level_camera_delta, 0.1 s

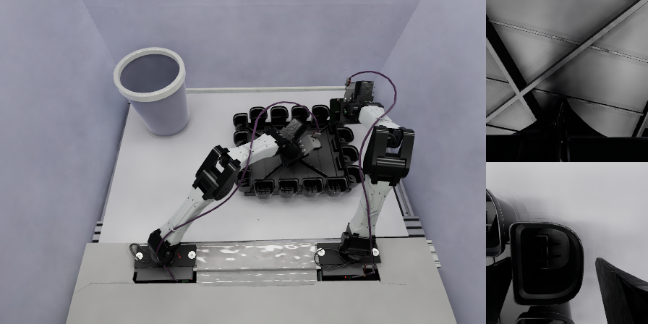R 404 885 700, -3 77 64, 100 0 4, 86. L 196 939 524, 53 83 15, 28 0 -96, 0. Camera 960, 0 87 49, 100 1 0

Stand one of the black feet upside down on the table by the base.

R498501500500500500500 L485523488497500504500
